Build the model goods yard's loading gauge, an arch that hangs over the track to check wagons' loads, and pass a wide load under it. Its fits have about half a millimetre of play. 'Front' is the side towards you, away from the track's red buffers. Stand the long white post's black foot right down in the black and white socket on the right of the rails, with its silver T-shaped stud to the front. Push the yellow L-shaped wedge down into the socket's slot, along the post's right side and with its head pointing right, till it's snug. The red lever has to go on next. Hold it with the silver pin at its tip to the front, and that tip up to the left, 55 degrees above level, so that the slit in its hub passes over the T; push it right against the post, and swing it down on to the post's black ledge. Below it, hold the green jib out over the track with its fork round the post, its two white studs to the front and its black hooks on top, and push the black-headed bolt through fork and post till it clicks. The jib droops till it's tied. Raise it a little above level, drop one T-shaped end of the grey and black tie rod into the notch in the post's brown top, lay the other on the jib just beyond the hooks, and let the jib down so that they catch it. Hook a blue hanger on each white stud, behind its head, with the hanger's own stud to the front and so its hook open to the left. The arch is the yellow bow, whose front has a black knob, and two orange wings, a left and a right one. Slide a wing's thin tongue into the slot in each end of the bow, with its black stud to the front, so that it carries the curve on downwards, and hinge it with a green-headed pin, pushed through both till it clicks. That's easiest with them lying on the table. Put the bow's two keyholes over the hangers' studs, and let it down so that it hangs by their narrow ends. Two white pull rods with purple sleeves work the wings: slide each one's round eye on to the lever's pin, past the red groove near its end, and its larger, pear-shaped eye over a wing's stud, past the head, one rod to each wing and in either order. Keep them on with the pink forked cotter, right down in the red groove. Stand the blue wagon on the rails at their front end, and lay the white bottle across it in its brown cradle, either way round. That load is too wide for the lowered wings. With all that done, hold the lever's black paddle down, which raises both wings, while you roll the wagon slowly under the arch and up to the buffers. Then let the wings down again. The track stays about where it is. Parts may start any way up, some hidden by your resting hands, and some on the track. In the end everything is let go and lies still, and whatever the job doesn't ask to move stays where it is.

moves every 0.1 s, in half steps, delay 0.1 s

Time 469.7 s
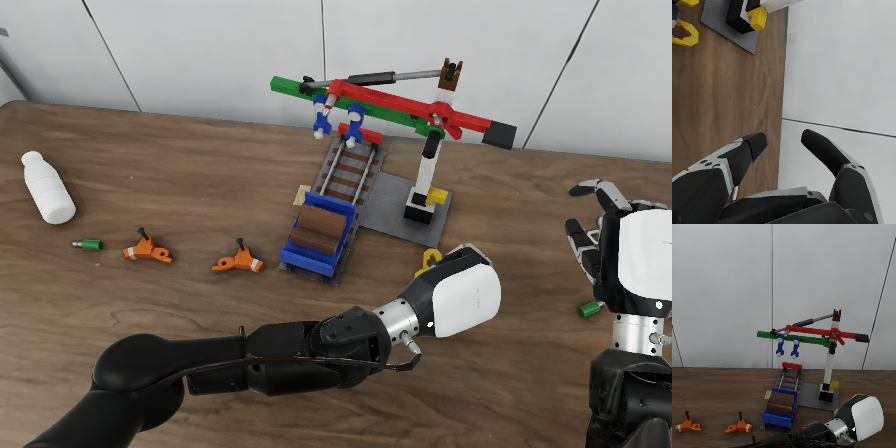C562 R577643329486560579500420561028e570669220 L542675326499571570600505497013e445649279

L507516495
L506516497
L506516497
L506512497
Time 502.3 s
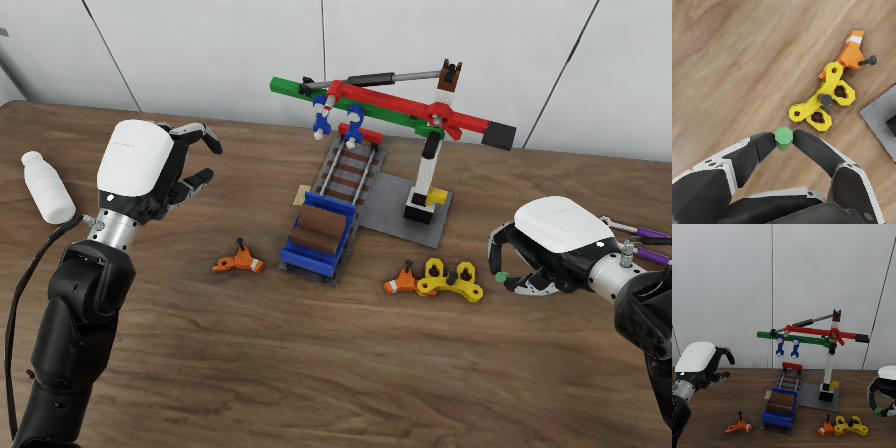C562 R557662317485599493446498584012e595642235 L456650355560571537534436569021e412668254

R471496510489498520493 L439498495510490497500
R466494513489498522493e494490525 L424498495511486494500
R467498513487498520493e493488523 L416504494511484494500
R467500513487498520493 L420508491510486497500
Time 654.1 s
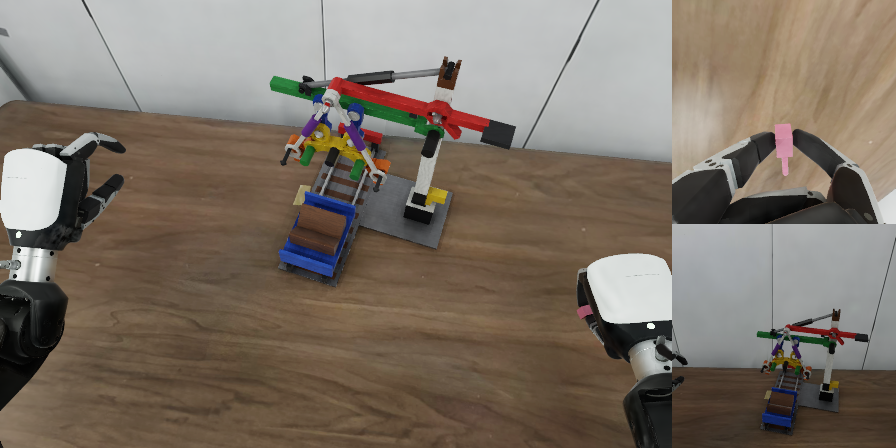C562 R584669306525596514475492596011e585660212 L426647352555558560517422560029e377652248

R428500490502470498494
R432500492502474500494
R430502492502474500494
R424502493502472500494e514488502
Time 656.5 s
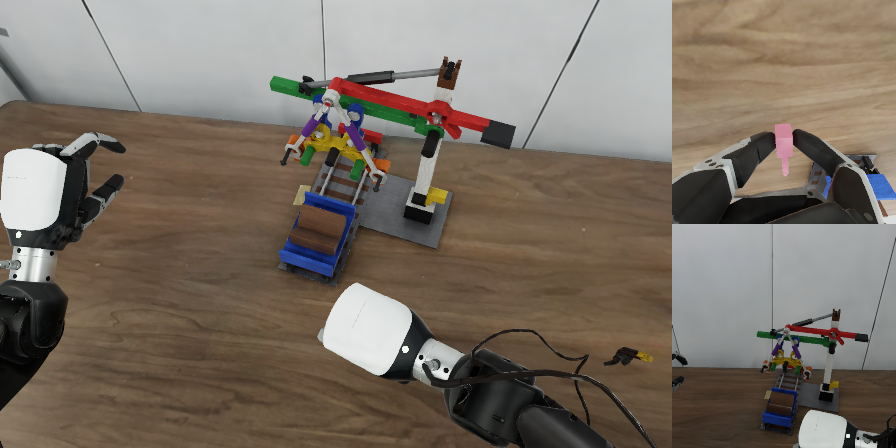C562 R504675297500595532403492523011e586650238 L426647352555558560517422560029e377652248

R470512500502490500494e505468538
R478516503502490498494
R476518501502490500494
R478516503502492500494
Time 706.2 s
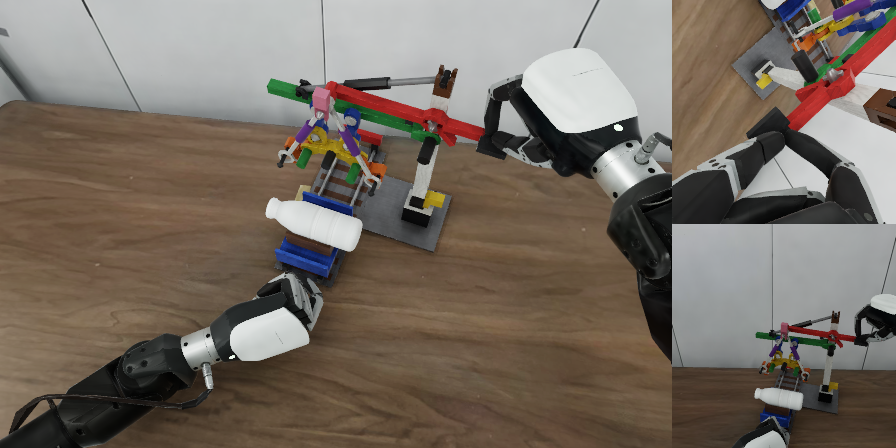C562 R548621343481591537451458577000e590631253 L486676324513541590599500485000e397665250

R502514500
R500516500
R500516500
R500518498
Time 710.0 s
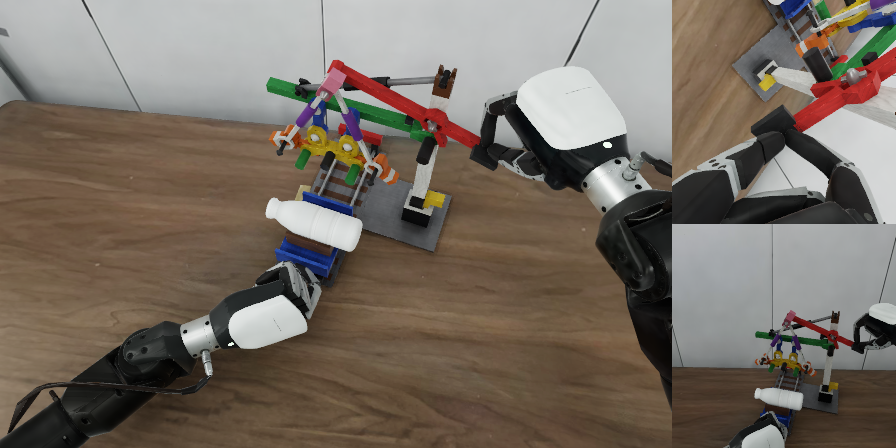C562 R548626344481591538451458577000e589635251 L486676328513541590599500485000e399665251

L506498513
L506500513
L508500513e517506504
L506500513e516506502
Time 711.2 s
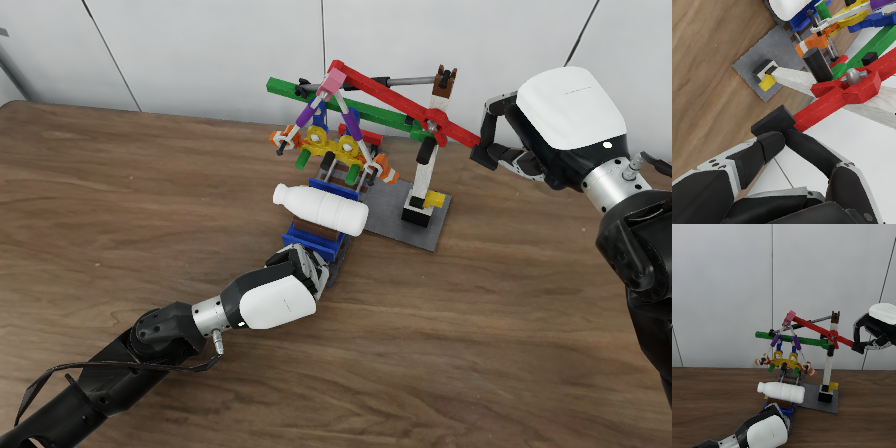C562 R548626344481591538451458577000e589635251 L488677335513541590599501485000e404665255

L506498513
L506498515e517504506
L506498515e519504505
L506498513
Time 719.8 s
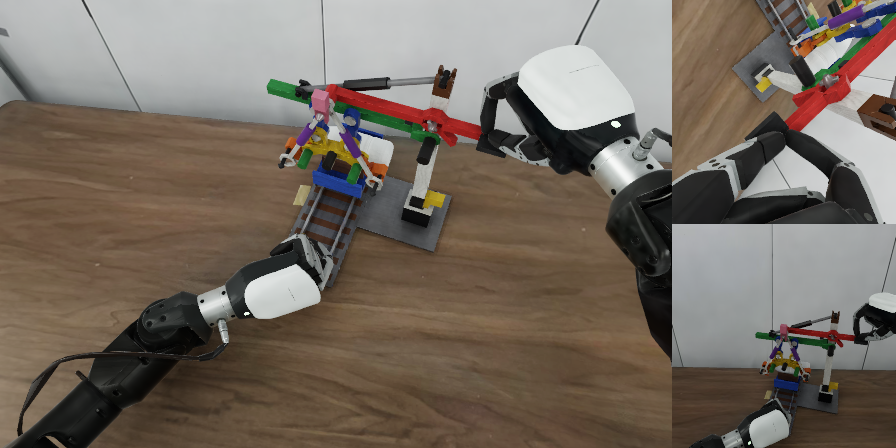C562 R546619343481591536450459576000e589630254 L490676338514541590599499485000e409667255

R502484502
R502484502
R502484502
R502488502
R502490502
R500494500
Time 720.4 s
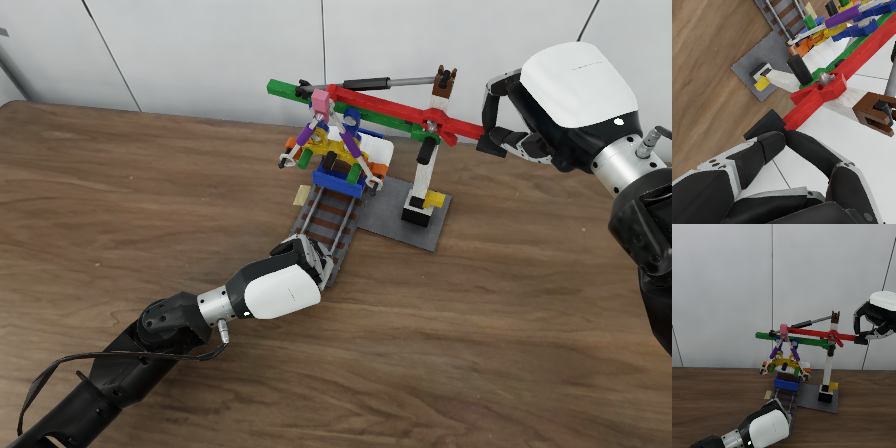C562 R546618343481591537450458576000e589630254 L490676338514541590599499485000e409667255

hold
hold
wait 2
R504486499 L497488490
R506472499 L491476479
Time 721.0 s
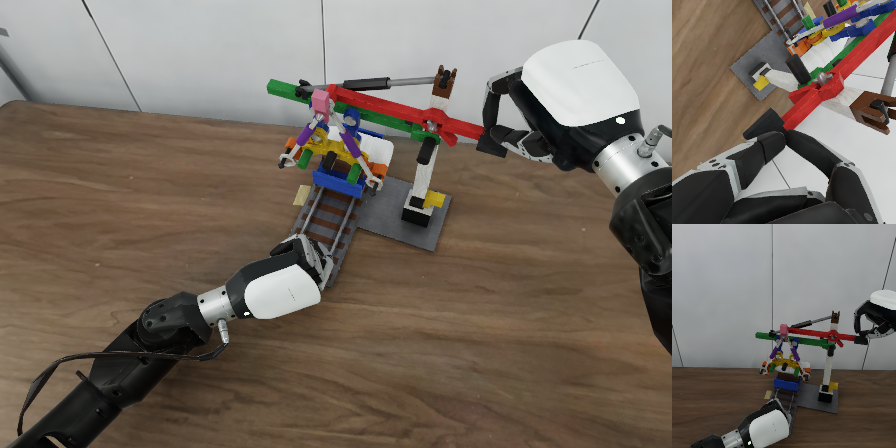C562 R546617343480591537450458576000e590629254 L490675338514541590599499485000e409667255

R517458491500500500540 L483466466502502500540
R524454486500500500540 L472466460500502500540
R539462474502502498540 L460464459498500500540
R542470466502500498540 L454464462500500502540
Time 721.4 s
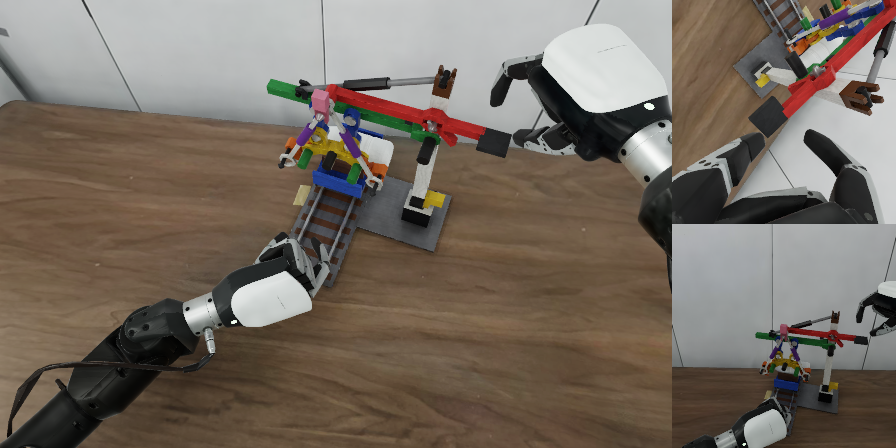C562 R550610341479591537451458576038e592625254 L487668332515540591599498484037e403666252

R530484473502500498540 L468478474500500502540
R529494478500502498539 L471486480500500502539
R525498476498500498524 L473486480498500500525
R525498476498500498510 L471486482498500500511
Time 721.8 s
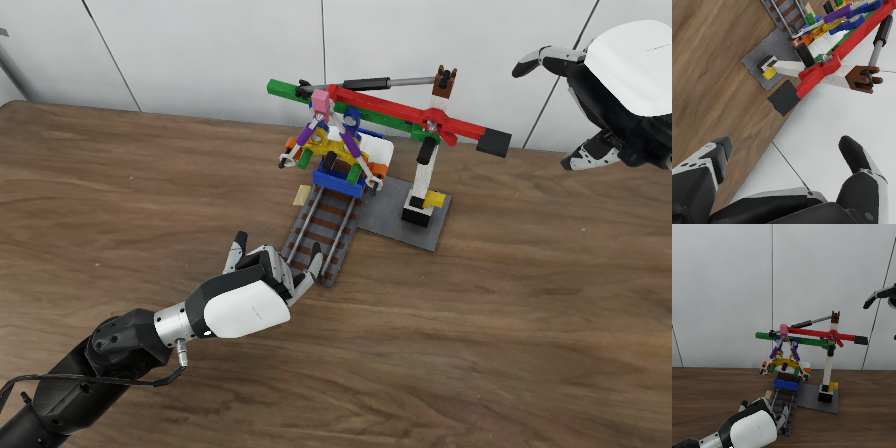C562 R556606335479590538451457576096e597623249 L480662327515539591599498484095e395664249

R525496480 L476488485e465482495
R514500488 L484496490e474484500
R511502490 L487496492
R508502489 L489494492
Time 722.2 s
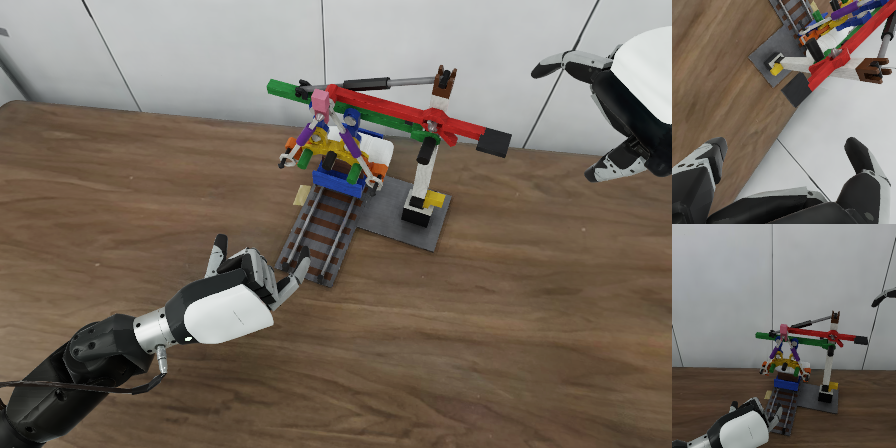C562 R559605333479590538451457576097e599622246 L476660325515540590599498485096e390662248

R512500488 L489494492
R512500488 L489496492
R512502488 L487496492
R510502488 L487496492
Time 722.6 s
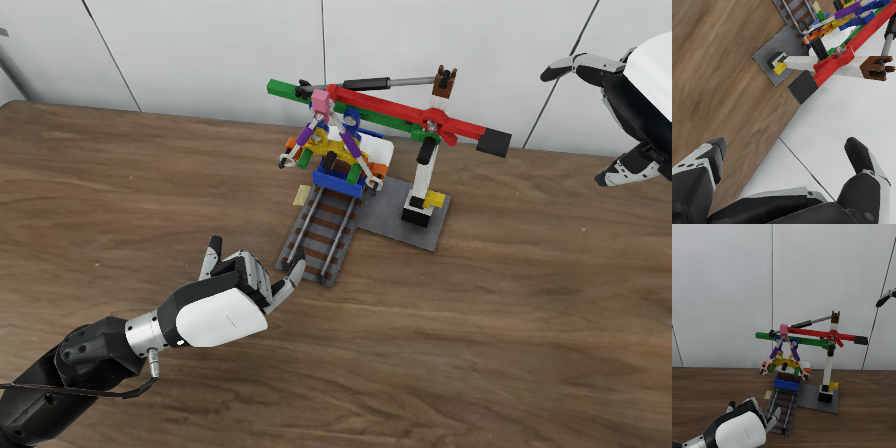C562 R561604331479590538451457576097e600622245 L475658324515539591599498484096e388661247

R507504493 L491500495e484488500
R503504495 L495504497e488490502
R500504498 L498504498
R500504498
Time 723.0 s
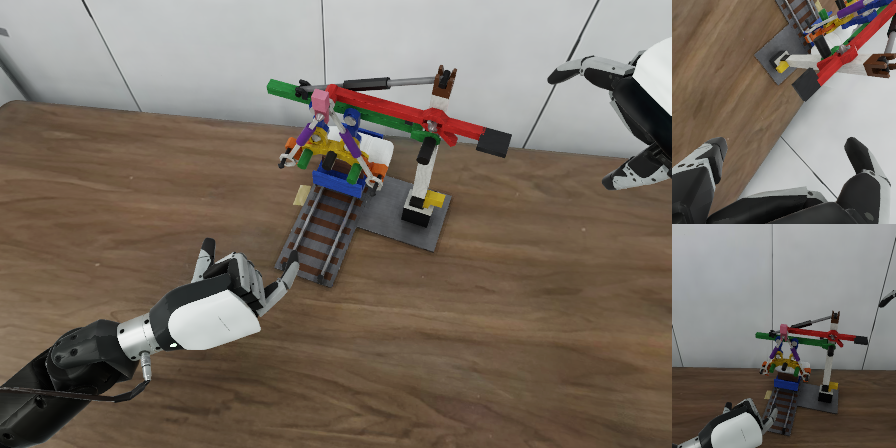C562 R562603330480590538452457576097e601621244 L473658323514540590599499485096e386660246

R500504498
R500504498
R500504500
hold
hold
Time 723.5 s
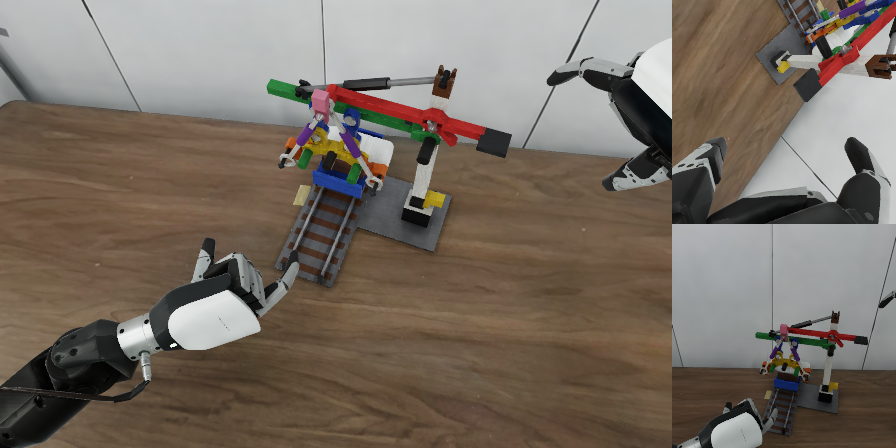C562 R562604330480590538451457576097e601621244 L473658323514540590599499485096e385660247

hold
hold
hold
hold
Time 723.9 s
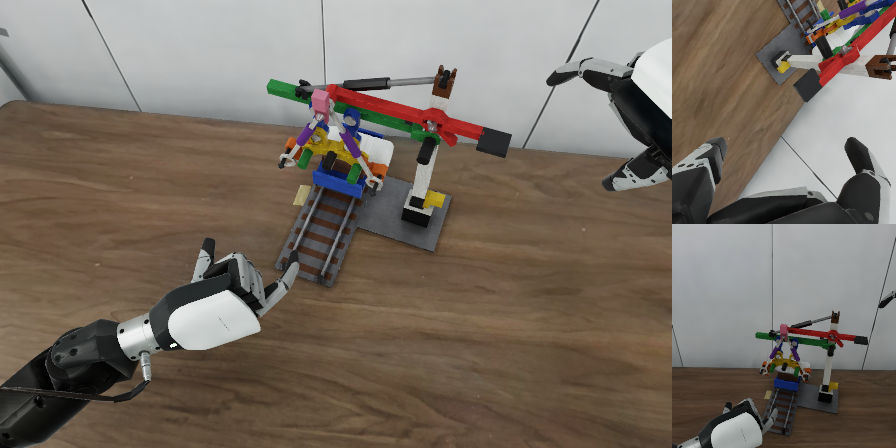C562 R562604330480590538451457576097e601621244 L473658323514540590599499485096e385660247

hold
hold
hold
hold
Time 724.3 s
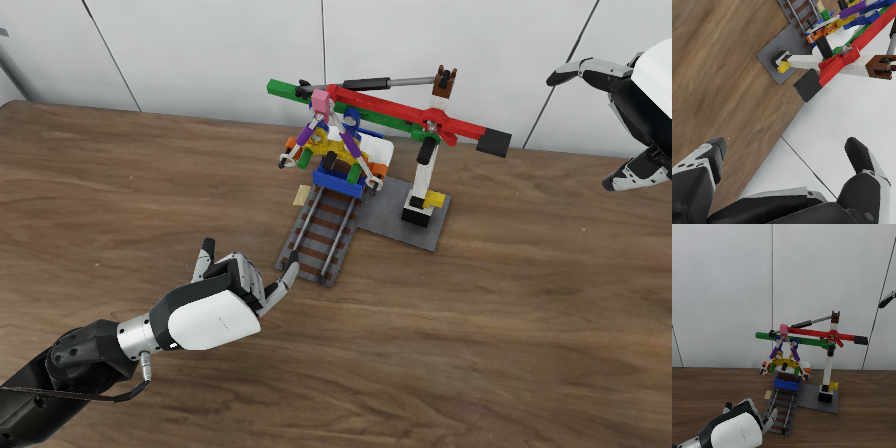C562 R562604330480590538451457576097e601621244 L473658323514540590599499485096e385660247

hold
hold
hold
hold
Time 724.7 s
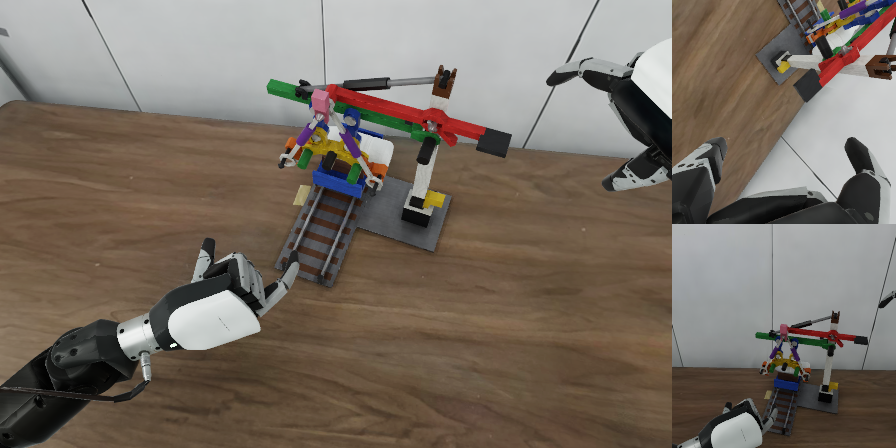C562 R562604330480590538451457576097e601621244 L473658323514540590599499485096e385660247

done
